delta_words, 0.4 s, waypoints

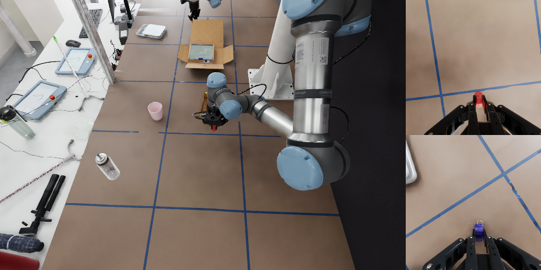R -70 992 1770, 0 100 0, 55 0 84, 22. L 53 941 706, 0 100 0, -98 0 18, 20. Camera 1020, 0 82 57, 100 1 0

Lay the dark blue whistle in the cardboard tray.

R up 30 away 1 tipaway 0 close 22 L down 1 close 20
